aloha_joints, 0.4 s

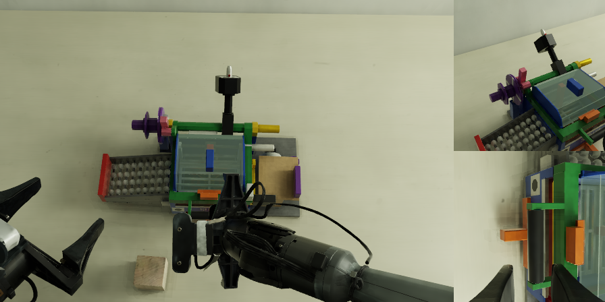R joints 65 90 -54 -24 37 -14, 207 -9 128, 40 24 -88, 91 0 42, 25. L joints -21 24 -24 -27 27 29, 181 189 274, 81 -49 -32, -52 -86 0, 98. Camera 3 2 849, 42 -3 -91, 0 -100 4
[-0.366, 0.422, -0.415, -0.475, 0.463, 0.513, 0.98, 1.134, 1.569, -0.944, -0.414, 0.654, -0.239, 0.25]

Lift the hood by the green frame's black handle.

[-0.366, 0.422, -0.415, -0.476, 0.463, 0.514, 0.99, 1.093, 1.663, -0.927, -0.467, 0.520, -0.206, 0.25]
